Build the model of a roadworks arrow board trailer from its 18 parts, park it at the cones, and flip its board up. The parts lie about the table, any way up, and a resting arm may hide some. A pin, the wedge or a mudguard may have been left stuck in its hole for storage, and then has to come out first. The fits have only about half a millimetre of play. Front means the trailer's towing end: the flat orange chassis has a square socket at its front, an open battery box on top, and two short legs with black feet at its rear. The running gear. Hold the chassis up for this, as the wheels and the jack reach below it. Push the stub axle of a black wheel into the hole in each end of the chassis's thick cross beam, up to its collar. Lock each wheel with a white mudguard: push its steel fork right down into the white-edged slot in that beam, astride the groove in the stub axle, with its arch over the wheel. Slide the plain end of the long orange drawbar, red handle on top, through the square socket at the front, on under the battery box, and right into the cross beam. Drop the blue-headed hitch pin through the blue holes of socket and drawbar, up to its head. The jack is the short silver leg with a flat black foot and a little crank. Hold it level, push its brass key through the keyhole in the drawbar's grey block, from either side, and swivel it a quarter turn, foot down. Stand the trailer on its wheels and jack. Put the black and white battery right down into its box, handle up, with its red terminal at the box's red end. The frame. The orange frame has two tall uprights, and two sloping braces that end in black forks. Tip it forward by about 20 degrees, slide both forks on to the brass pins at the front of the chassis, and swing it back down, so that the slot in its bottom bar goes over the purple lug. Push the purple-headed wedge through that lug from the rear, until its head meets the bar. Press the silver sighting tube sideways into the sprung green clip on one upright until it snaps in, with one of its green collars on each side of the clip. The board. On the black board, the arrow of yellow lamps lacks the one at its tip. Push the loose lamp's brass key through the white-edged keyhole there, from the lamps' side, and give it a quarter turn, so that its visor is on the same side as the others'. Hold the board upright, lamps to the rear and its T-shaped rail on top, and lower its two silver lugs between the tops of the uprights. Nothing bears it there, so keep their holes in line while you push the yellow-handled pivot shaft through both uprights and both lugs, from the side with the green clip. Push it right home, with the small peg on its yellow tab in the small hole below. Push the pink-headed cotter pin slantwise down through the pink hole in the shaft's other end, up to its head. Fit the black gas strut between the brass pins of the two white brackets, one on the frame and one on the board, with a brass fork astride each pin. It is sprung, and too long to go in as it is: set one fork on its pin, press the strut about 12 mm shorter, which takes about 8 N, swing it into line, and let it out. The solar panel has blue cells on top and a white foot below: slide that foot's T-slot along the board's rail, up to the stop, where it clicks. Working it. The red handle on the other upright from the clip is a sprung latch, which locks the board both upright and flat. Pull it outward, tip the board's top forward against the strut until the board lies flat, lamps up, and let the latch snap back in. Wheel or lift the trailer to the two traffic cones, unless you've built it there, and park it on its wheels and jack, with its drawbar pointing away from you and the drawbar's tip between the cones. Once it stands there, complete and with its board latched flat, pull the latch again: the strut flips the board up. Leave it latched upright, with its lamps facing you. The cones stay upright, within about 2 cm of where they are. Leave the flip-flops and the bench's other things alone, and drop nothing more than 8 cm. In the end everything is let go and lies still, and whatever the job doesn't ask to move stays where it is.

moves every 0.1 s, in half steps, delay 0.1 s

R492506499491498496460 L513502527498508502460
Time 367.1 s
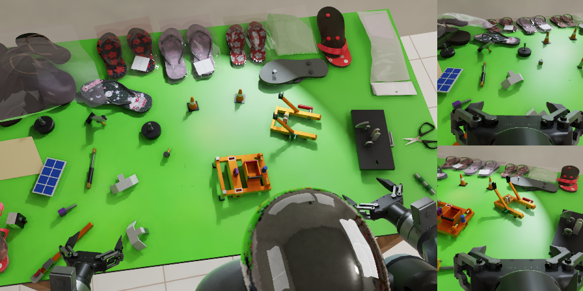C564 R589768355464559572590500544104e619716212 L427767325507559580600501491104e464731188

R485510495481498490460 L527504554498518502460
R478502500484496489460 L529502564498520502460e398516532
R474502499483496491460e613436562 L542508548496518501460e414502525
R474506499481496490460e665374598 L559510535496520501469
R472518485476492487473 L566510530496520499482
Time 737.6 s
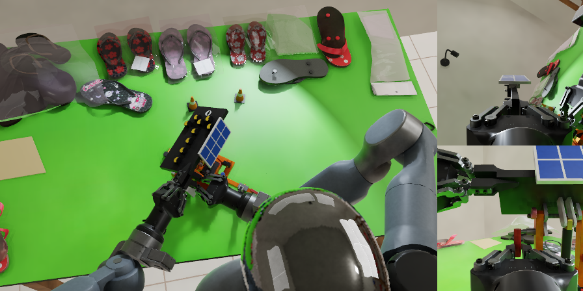C564 R473766364412500547547500588012e598703354 L484742358547500588540589479012e388699240

R499500496 L509512496513500527490
R499500496 L509512496513500529490
R499500496 L509514496515500529490
L509514498515500527490
L509514498515500527490
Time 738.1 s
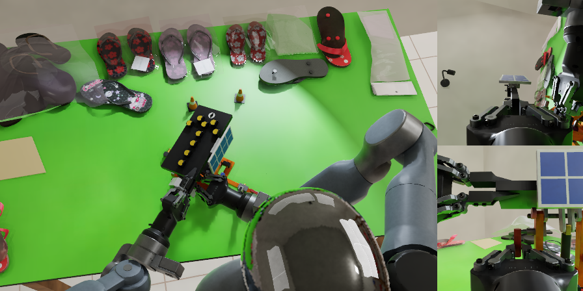C564 R472766363411500547547500589012e598703354 L487745357546500589515599492012e389702240

L506512499510500522490
L504508501507500516490
L502508500508500514490
L502508500508500514490
R502500502 L502504500504500509490
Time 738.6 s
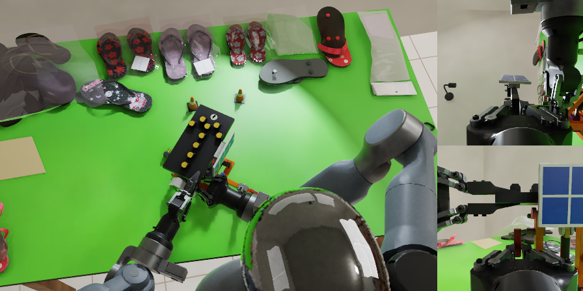C564 R473766363411500547547500589012e598703354 L488748356546500589499600501012e390705240

R503500507 L500502502
R504500509
R508500512
R509500516
R510500520
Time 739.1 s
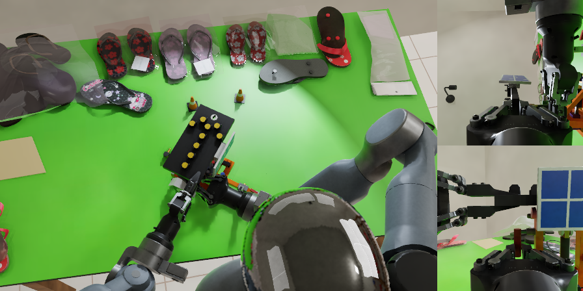C564 R473766363411500545545500589012e598702354 L488748356546500589498600501012e390705240

R509500520
R509500518
R509500518
R509500518
R509500518
R509500518
R507502516
R504500511
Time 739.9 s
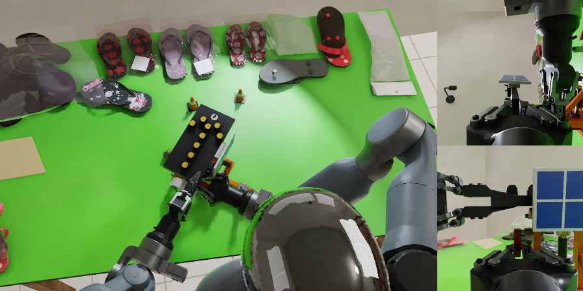C564 R473766365411500545545500589012e598702354 L488748356546500589498600501012e390705240

R503500507
R503500507
R503500507
R503500507
R503500507
R503500507
R503500505
R501500504
hold
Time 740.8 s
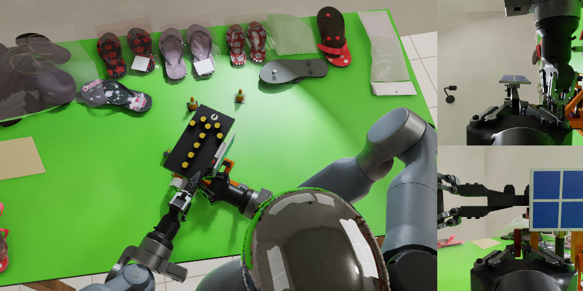C564 R474766365411500546546500589012e599702354 L488748356546500589498600501012e390705240

hold
R502500502500502500514 L500500500500500500519
R502500502500502500514 L500500500500500500519
R500500502500500500512 L500498500500500500516
L502496498
L502496498
L502496498
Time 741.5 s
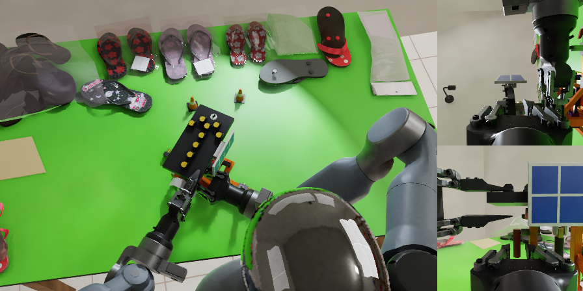C564 R474766366411500546546500589025e599702354 L488748356546500589497600501030e390705240

L504496499
L504496499
L502496498
L502496498
L504496499
L504496499
L504496499
L502496498
L502496498
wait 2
R507500495 L497498493
R514500492 L494500487
R529500485 L488502475
R537500478 L486502467
R525502484 L485504463
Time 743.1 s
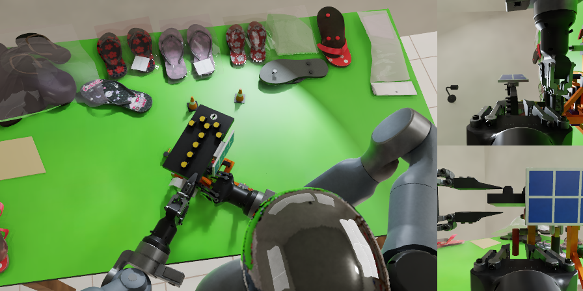C564 R479766364411500546546499589025e601701354 L485748352546499589497600502030e388700239

R508502491 L485504463
L480500456496500497500
L473496446493500493500
L474496463485496483500
L479496482478492474500
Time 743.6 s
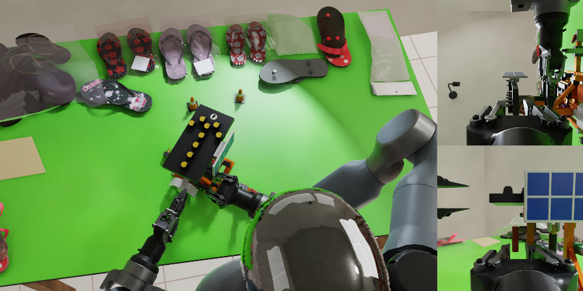C564 R479767363411500546546499589025e603701353 L478747342544502590504600496030e386688238

L482498499479492470500
L480510507479492470500
L477516516479492472500
L476520522479492472500
L474524528479492472500
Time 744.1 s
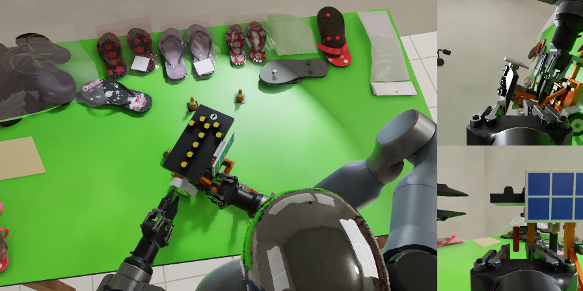C564 R480766363411500546546500589025e603701353 L473750344538509592533592478030e386684239

L474530530479492472500
L473532534481492472500
L473534536480490474500
L472538540480490474500
L476538540481492472500
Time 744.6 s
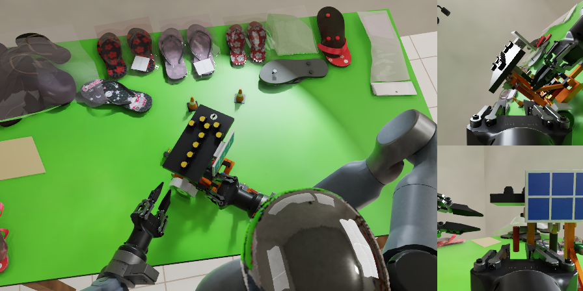C564 R480766363411500546546500589025e603701353 L466759353534518592558573464030e386688239

L474542542479492472500
L475542544479490472500
L475544546481490472500e512548492
L477546547481492472500e514552492
L474552544478490474500
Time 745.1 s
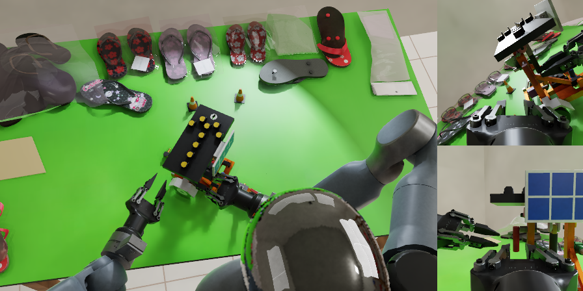C564 R480766363411500546546500589025e603701353 L461771364533528590578546457030e388698239

L475552546480490474500
L481550549481490472500
L481554549479490472500
L486530530488494486500
L487528526492494488500
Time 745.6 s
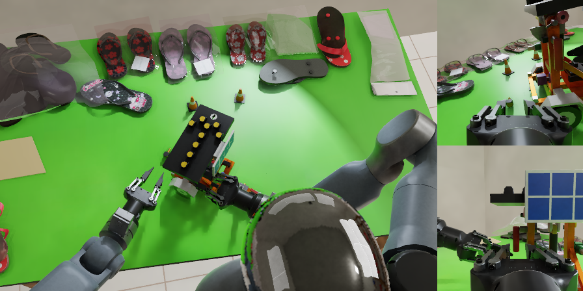C564 R480766363411500546546500589025e603701353 L457783374534536587589519458030e392710241

L495536526487494483500
L493536529487494483500
L494518521494496491500
L497516518497498495500e514526503
L503516517
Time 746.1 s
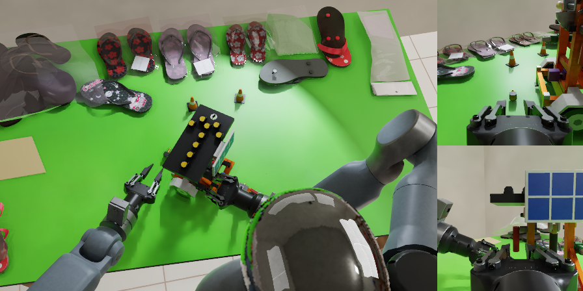C564 R480766363411500546546500589025e603701353 L457790379535539585591505460030e394717243

L503516515497498495500
L504512513
L502508513
L502510511498500498500
L503512507
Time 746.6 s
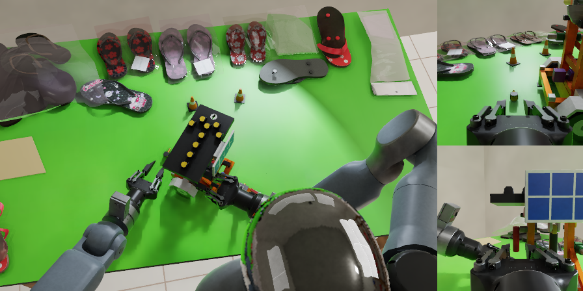C564 R480766363411500546546500589025e603701353 L457792383535539585592502461030e397722244

L503510507496498497500
L505510507
L505504507
L502504502
hold
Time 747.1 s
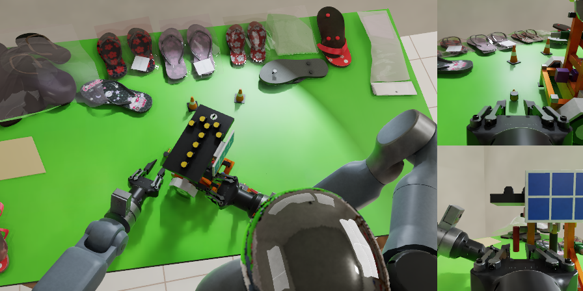C564 R480766363411500546546500589025e603701353 L458793384535540585592500462030e398724246

hold
hold
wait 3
L504506511
L510512524
L514516533
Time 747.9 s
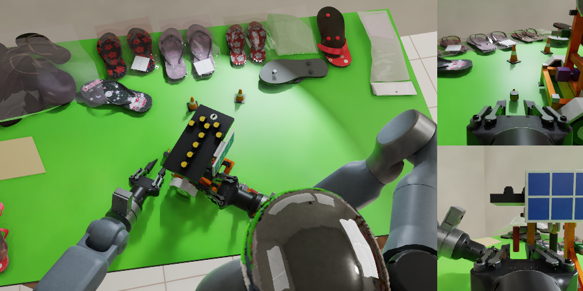C564 R480766363411500546546500589025e603701353 L459795386535540584592500461030e399726247

L512518535
L507514526
L503508517
L501504506498498500470
L502502502498500500470
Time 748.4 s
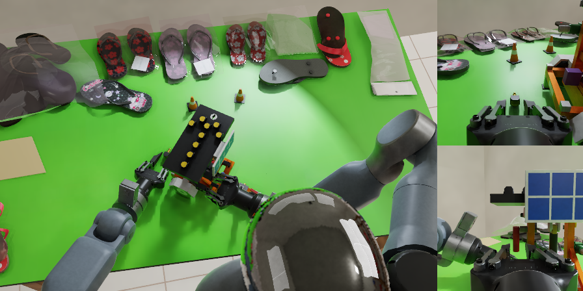C564 R480766363411500546546500589025e603701353 L461798392534541584593500462019e402731251

L502498500500500500482
L502498500500500500485
L502498498500500500485
L502498498500500500485
L502492498
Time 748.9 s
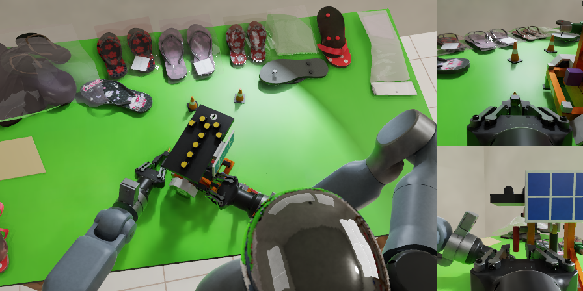C564 R480766363411500546546500589025e603701353 L461798392534541584593500462016e402730251

L502484498
L500458500
L498438502
L502452502e494492489
L506480501e503504493
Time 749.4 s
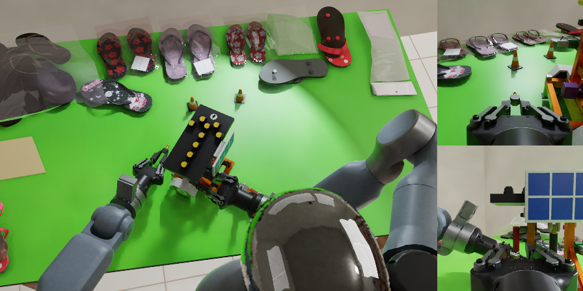C564 R480766363411500546546500589025e603701353 L461789392534541585593501462016e400728251

L505500497
hold
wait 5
L506482509506512509490
L512466521513522519490
L509456530516524523490
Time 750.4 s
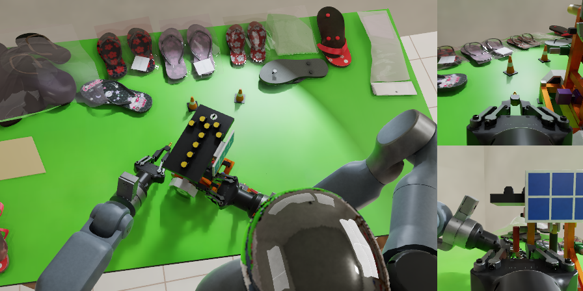C564 R480766363411500546546500589025e603701353 L463786394539540583589508455016e399727252

L512460525514524523490
L512462525512524523490
L512460525512526523490
L510460524514524525490
L507460526514524525490
